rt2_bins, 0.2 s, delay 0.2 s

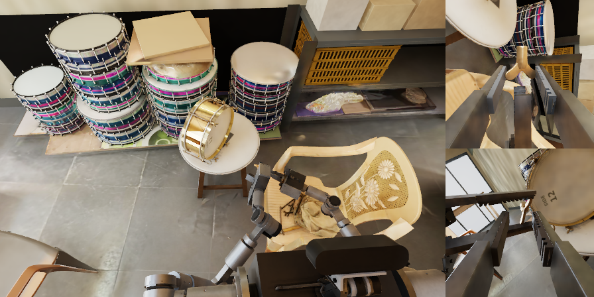R 514 0 363, 54 84 0, 72 -46 -53, 22. L 530 21 363, 88 -21 -43, 38 -25 89, 30. Camera -46 230 1328, 58 -4 -81, -7 -100 1

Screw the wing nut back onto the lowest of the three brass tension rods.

0 130 129 127 129 128 128 195 128 128 128 128 128 128 255
